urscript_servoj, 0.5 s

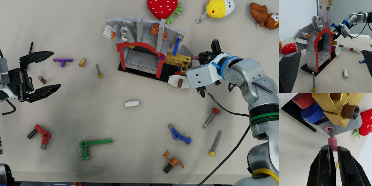R joints -64 -59 47 33 -16 -24 45, 409 -214 86, 62 31 -72, 61 37 70, 11. L joints -25 51 14 20 -46 6 -80, 324 157 181, 33 -94 11, -94 -33 1, 82. Camera 80 -42 663, 36 0 -93, 0 -100 0
servoj([-1.1208, -1.0313, 0.8251, 0.5682, -0.2821, -0.4224, 0.7852]) # right
rq_move(220) # right
servoj([-0.4296, 0.8935, 0.2480, 0.3553, -0.8096, 0.1130, -1.3886]) # left
rq_move(0) # left

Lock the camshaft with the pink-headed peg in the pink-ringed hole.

servoj([-1.1003, -1.0444, 0.8252, 0.5088, -0.2817, -0.3807, 0.7894]) # right
rq_move(255) # right
